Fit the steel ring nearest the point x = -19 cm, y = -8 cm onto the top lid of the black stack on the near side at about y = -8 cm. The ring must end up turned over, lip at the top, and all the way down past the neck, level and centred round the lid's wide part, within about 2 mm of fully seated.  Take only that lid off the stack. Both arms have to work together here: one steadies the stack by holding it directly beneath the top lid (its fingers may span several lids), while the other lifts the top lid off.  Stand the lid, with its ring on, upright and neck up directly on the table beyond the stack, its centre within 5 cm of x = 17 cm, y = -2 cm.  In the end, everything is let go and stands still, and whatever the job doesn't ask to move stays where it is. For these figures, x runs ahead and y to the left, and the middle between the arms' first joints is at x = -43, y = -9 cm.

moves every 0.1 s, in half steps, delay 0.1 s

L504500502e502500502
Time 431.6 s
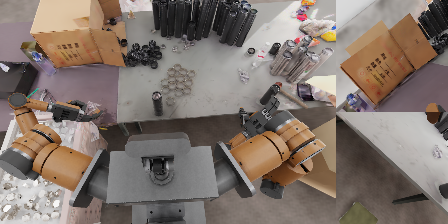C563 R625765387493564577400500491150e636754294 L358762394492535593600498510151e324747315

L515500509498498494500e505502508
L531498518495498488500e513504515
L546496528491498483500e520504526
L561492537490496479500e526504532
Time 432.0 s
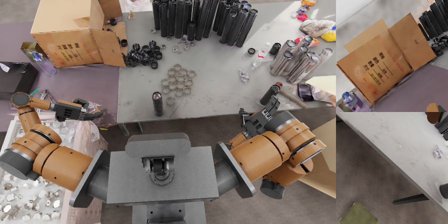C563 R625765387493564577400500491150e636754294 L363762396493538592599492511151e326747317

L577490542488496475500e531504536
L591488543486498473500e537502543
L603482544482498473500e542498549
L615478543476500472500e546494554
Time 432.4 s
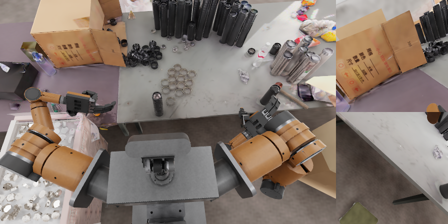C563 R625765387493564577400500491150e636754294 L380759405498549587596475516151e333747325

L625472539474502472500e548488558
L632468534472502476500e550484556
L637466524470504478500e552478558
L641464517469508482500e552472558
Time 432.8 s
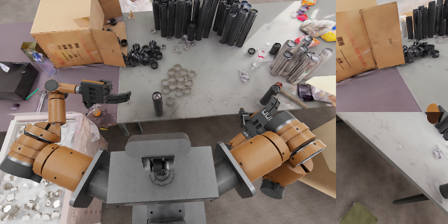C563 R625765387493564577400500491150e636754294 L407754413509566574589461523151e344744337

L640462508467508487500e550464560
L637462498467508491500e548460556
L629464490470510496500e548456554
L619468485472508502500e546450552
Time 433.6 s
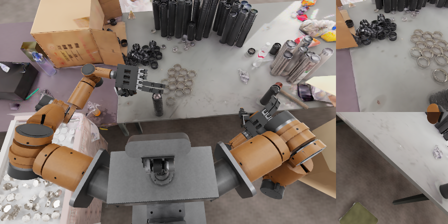C563 R625765387493564577400500491150e636754294 L460742410516592535590472533151e363726359

L557490488485498517500e526446530
L545494491489498517500e524448526
L534494497493496514500e521454520
L524496500493496512500e515462515
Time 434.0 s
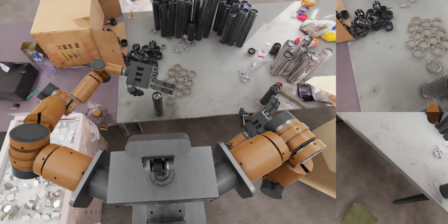C563 R625765387493564577400500491150e636754294 L471740408504597524592487537151e368715365

L516498501495496512500e513468513
L512498503497496508500e509476509
L506498500e504486504
L502500500e502494502
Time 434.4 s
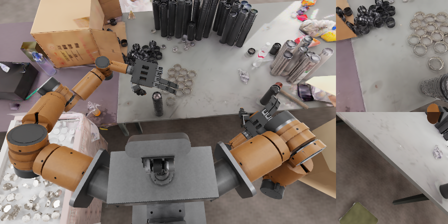C563 R625765387493564577400500491150e636754294 L474740408497598520591494540151e370709367

hold
hold
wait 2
R492500505500498502500e500502504
R467500518504490506500e495504514
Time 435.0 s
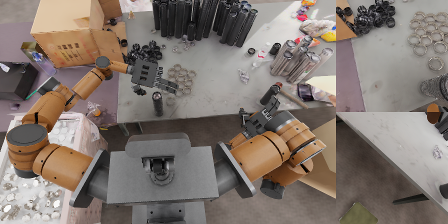C563 R625765387493564577400500491150e635755295 L475740408497598520591494540151e370709367

R431500533507480513500e490508527
R398500547507470517500e485510541
R368496554510460521500e482510553
R342488552512454525500e477510562
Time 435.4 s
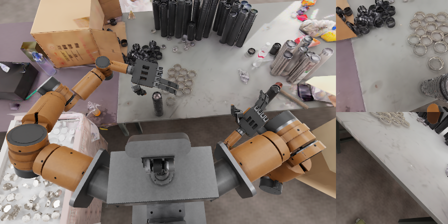C563 R607765395472558576404490472150e633756302 L475740408497598520591494540151e370709367

R322482547512448525500e471508572
R307478536512444525500e468504580
R298476521512440525500e464500584
R297474505512438523500e462494585
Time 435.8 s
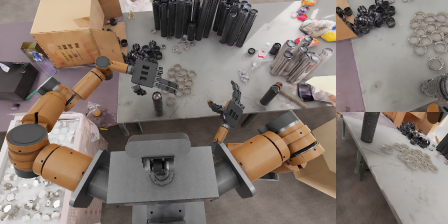C563 R573762403438544564423478441150e628757315 L475740408497598520591494540151e370709367

R306478490509440519500e459488587
R319484478507440517500e457482587
R338494472507442513500e458476585
R360504471505448508500e458470579
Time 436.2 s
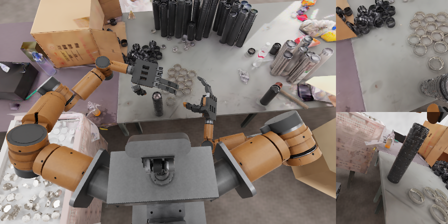C563 R526758401407526525468472409150e618754336 L475740408497598520591494540151e370709367

R381512477502454504500e458466575
R405520487502460500500e463464569
R426524496502464498500e467462562
R445526510500470496500e472462556
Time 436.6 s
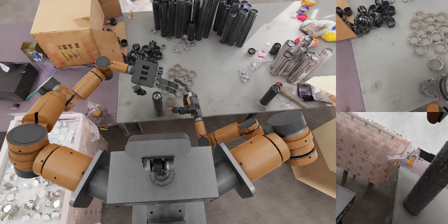C563 R502762397403522492501472404150e609747351 L475740408497598520591494540151e370709367

R462524521500478494500e474464550
R474522528500484494500e477466542
R484516531500488496500e482470533
R490512529500492496500e486476527
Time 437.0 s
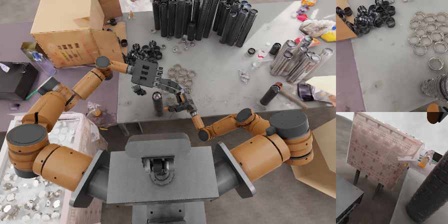C563 R495767401406525477516471406150e604740361 L475740408497598520591494540151e370709367

R494508524500494496500e491482519
R499502516e495490512
R501500508e498496504
hold
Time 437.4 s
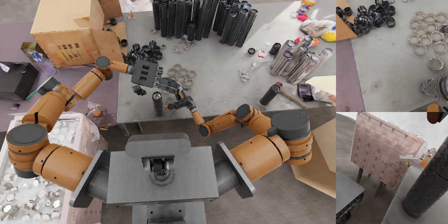C563 R494768405407527473519471406150e603736365 L475740408497598520591494540151e370709367

hold
hold
hold
R498500498502500500470 L504500496500500502463
R498502498502500500470 L509500493500500502463
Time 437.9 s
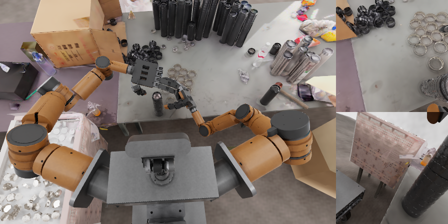C563 R494768405407527473519471406150e603736365 L475740408497598520591494540151e370709367

R498502498500500500475 L506502494500500502468
R500500500500500500477 L502506498500500500470
R488500499 L500510500500500500491
R478502498 L500512500500500500491
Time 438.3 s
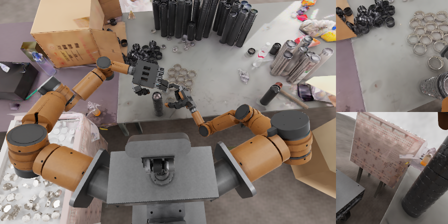C563 R493768405407527474519471406097e602736364 L476740407496598521591495540083e371708367

R480502497500500500495 L500508500e508514495
R484502497500500500494 L500510500e508516495
R482502495 L500510500
R482504495 L500510500
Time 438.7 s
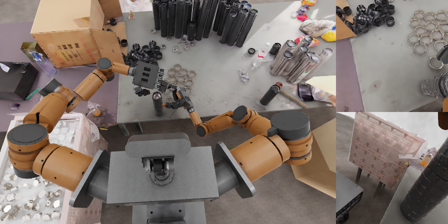C563 R489769405407527474518471406092e599737362 L476743407496598521591495540074e372711366

R488504497 L500506500
R488502497 L500506500
R488502495 L500508500
R488502495 L500506500
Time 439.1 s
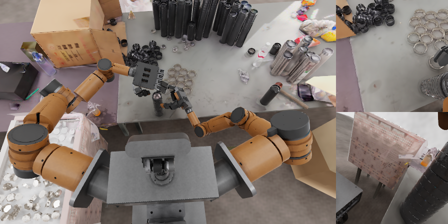C563 R486770404407527474518471406092e596738361 L476744407496598521591495540074e372712366

R490502497 L500504500
R490502497502500500495 L500506500
R490500497502500500495 L500506500e508512495
R490500497 L500504500e508512495
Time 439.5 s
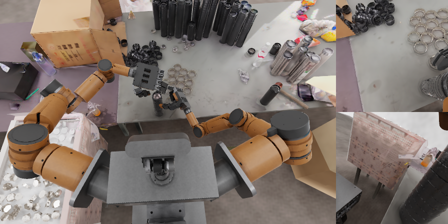C563 R484770404407527474518472406086e594738359 L476745407496598521591495540074e372712366

R494500500
R496498502500500500492
R496498504500500500492
R496498504
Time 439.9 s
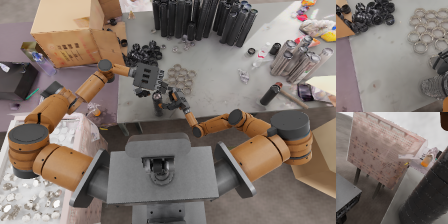C563 R483770404407527474518472406078e593738358 L476746407496598521591495540074e373714365

R496498502500500500493
R496498502500500500492
R496498502
R496498502
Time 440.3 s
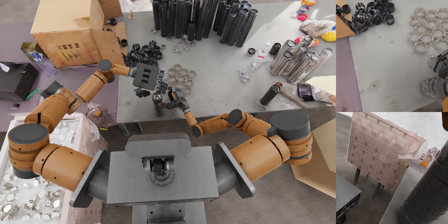C563 R482770405407527474518472406069e592738358 L476746407496598521591495540074e373714365

R496498502500500500494
R498498504500500500494
R498496504
hold
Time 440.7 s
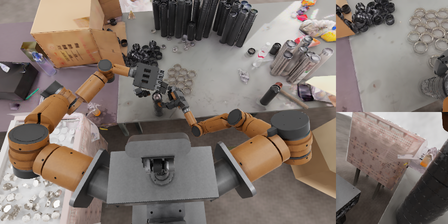C563 R482769405407527474518471406063e591738358 L476746407496598521591495540074e373714365

R498498502500500502495
R496498502500500502495
hold
R498498502 Le508508497
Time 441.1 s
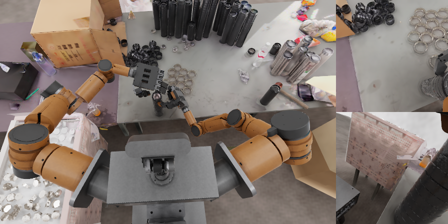C563 R481769406407526474519471406058e591738358 L476746407496598521591495540074e373714365

Le508510497
hold
hold
hold
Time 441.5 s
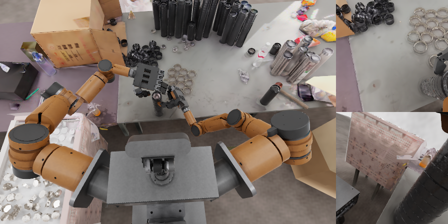C563 R481769406407526474519471406058e591738358 L476746407496598520591495540074e374715365

hold
hold
hold
hold
